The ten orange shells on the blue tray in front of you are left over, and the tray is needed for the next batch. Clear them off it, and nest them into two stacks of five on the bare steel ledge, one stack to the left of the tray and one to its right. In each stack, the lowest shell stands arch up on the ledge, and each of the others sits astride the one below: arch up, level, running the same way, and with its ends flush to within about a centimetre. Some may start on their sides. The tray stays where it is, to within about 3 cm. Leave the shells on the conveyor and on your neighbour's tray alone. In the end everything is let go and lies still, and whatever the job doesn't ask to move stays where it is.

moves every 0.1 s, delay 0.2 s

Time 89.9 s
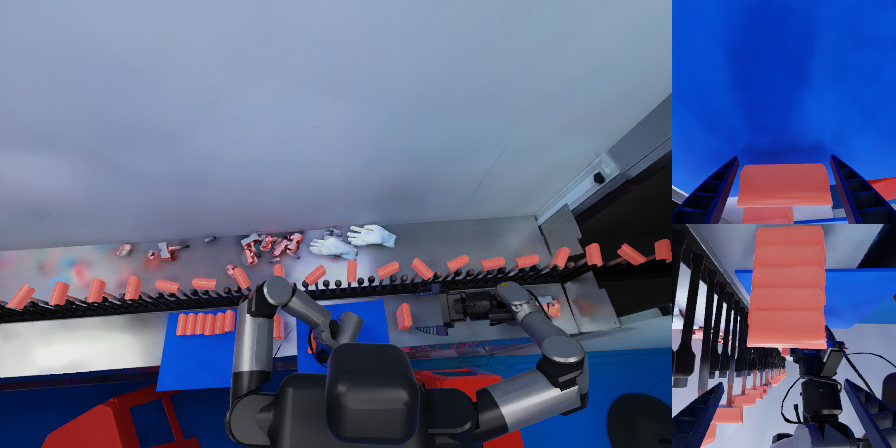C563 R563781307415553502501506400101e625700258 L481817286468595503486499401076e454715303

R501496499 L502502502
R501496499 L502503502
R500497500 L501502502
L501501502
L500501502
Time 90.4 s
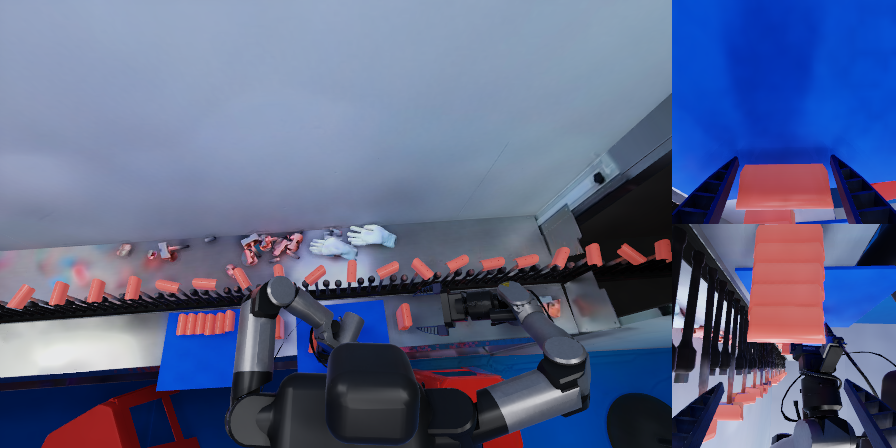C563 R564780307415553502501506400101e625699257 L481817286467594504486499401076e456714303

hold
hold
hold
hold
hold
hold
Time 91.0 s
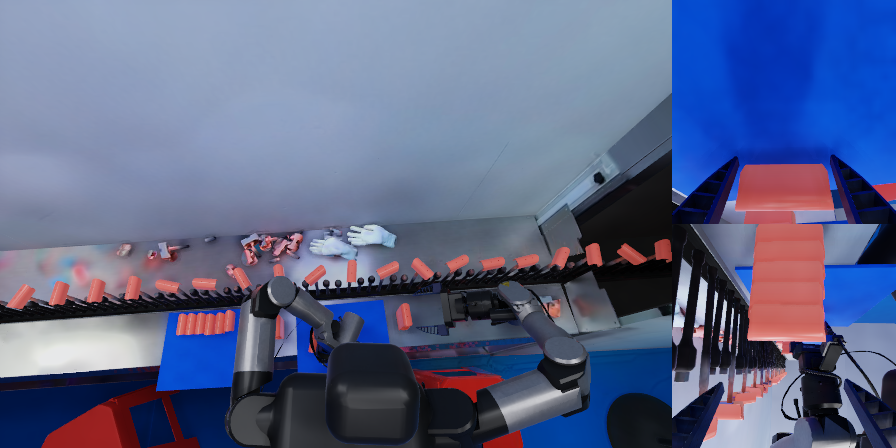C563 R564780307415553502501506400101e625699257 L481818287467594504486499401076e456714303

hold
L500499500500500500513
L500499500500500500513
L500499500500500500509
hold
